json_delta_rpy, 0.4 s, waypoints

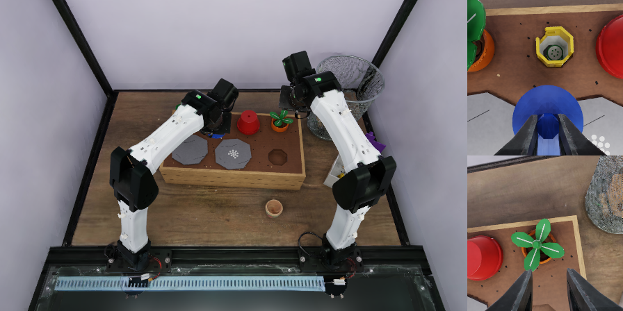R 428 -188 278, 57 -5 -82, -15 -99 -5, 25. L 394 61 201, 46 -3 -89, -9 -100 -1, 15. Camera -177 4 938, 53 0 -85, -1 -100 0

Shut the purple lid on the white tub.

{"right": {"position": {"x": -19.7, "y": -67.6, "z": 15.9}, "rotation": {"roll": -0.2, "pitch": 4.4, "yaw": -5.1}}, "left": {"position": {"x": 4.0, "y": -13.8, "z": 5.0}, "rotation": {"roll": -1.5, "pitch": -5.9, "yaw": 2.1}, "grip": 0.00}}
